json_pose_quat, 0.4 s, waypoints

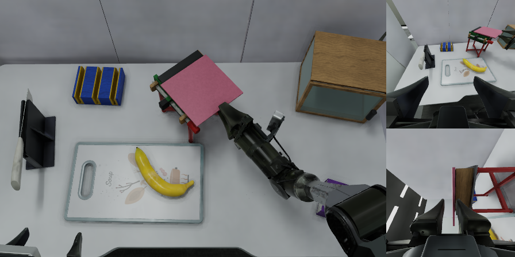R 411 -50 203, 78 62 1, 0 1 -100, 24. L 106 295 248, 84 -3 -54, -6 -100 -4, 100. Camera 5 4 999, 41 2 -91, 2 -100 -2
{"right": {"position": [0.411, -0.050, 0.203], "rotation": [0.641, -0.633, 0.310, -0.304], "gripper": 0.024}, "left": {"position": [0.106, 0.295, 0.248], "rotation": [0.003, -0.876, 0.036, -0.481], "gripper": 0.100}}

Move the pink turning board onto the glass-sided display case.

{"right": {"position": [0.421, -0.040, 0.198], "rotation": [0.639, -0.637, 0.308, -0.302]}}
